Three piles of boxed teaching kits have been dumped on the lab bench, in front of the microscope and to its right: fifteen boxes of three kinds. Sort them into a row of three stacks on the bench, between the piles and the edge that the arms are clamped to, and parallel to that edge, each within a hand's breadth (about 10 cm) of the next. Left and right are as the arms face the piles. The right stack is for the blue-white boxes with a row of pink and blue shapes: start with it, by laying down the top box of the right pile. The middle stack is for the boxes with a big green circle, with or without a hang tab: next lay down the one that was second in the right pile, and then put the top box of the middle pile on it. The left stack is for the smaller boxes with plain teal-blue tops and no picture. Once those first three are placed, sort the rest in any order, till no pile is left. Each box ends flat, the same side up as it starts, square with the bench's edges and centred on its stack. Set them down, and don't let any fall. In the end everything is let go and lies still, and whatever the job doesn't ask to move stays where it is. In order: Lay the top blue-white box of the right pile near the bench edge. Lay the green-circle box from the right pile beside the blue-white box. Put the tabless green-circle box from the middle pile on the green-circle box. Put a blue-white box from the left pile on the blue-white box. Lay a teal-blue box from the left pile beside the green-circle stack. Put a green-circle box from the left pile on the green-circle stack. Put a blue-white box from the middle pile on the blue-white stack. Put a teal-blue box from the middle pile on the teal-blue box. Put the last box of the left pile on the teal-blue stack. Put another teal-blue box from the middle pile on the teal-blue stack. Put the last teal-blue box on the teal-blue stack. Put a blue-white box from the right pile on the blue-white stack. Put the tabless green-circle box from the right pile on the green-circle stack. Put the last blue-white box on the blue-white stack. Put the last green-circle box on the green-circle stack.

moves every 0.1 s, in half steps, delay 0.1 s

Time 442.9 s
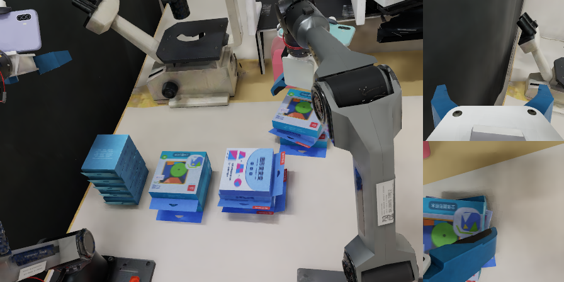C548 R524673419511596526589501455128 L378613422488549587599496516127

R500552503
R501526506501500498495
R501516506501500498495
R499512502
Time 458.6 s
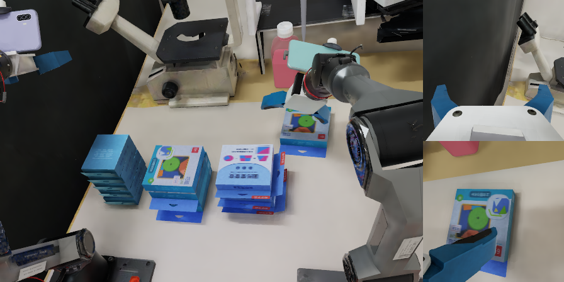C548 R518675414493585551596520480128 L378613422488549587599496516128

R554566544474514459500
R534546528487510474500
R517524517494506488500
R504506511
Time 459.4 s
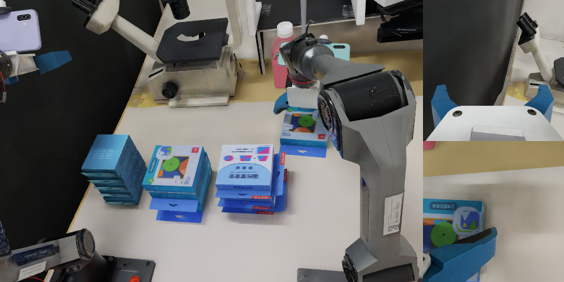C548 R525683419512590541596500473128 L378613422488549587599496516128

R499500504
hold
hold
R499530504
R499562504
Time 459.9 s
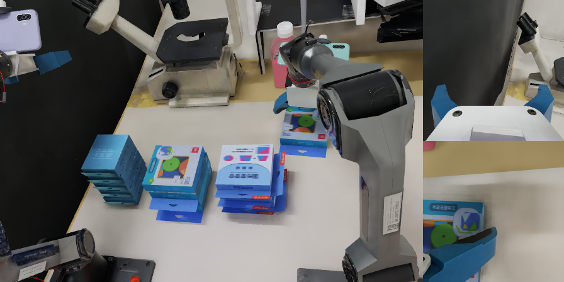C548 R525683419512590541596500473128 L378613422488549587599496516128

R499564502
R501554496
R501528496499500502495
R498510499500500500495
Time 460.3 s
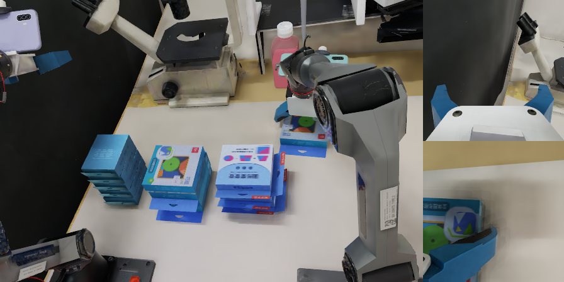C548 R525692420512590541596499473126 L378613422488549587599496516128

R500506497
R500506497
R500506497
R500506497
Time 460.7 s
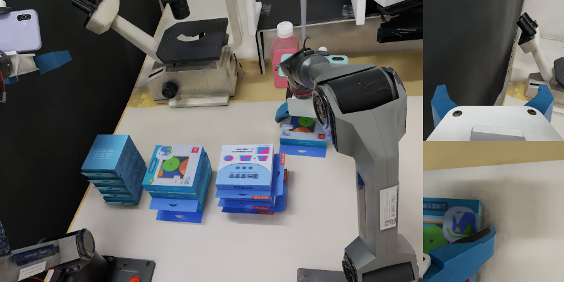C548 R525692420512590541596499473124 L378613422488549587599496516128

R500506497499500502460
R500506497499500502460
R500506497499500502462
R500508497499500502463
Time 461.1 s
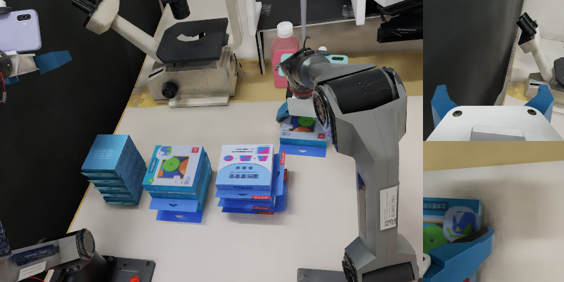C548 R525692420512590541596499473117 L378613422488549587599496516128

R500506497499500502463
R500506497499500502463
R500476497
R500446497499498502490
R501394496500480500490
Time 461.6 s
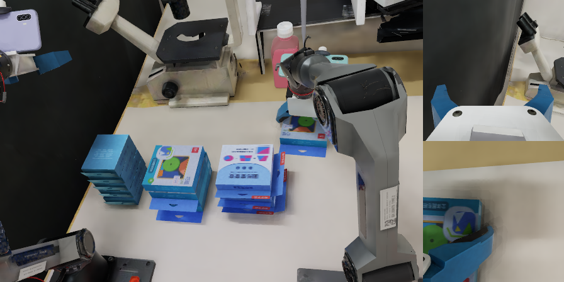C548 R524692419511591540597499474117 L378613422488549587599496516128

R501344498503466500490
R478318495507448498490
R450318483507438498490
R403362455506428499490
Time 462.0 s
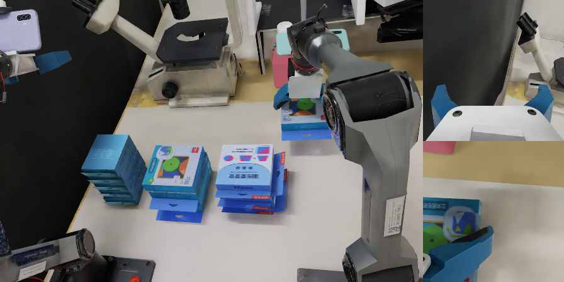C548 R523673419504591541600500492117 L378613422488549587599496516128

R369400433503422500490
R342426421503416500490
R336432419503414500490
R337432422504414501490
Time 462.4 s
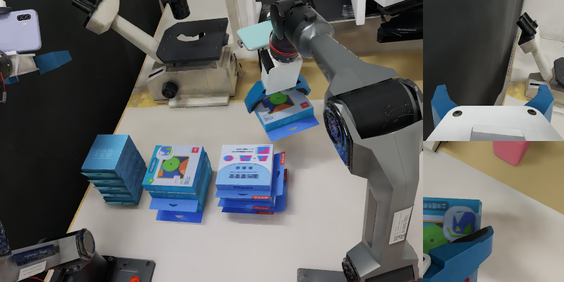C548 R500660408484591537592500540117 L378613422488549587599496516128

R340432422506414502490
R338446420510416503490
R338464418510418503490
R338478418509422505490
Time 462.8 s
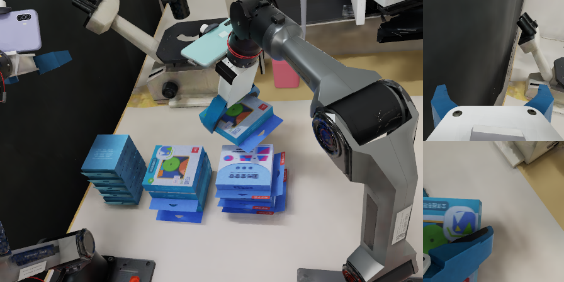C548 R477654398469590530568499573117 L378613422488549587599496516128

R339482419509426505490
R345490421507434503490
R350500422506440505490
R396526444500456500490
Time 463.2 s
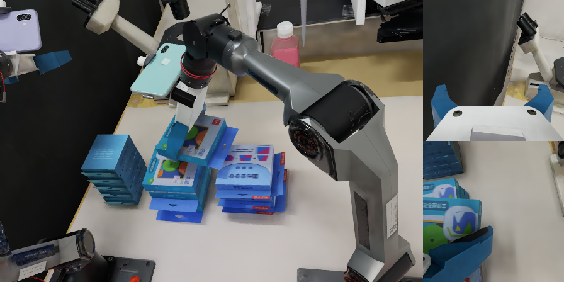C548 R448656384457589516530497595117 L378613422488549587599496516128

R440546467494470495490
R475528490495484496490
R491502498500492500490
R495478496503494503490
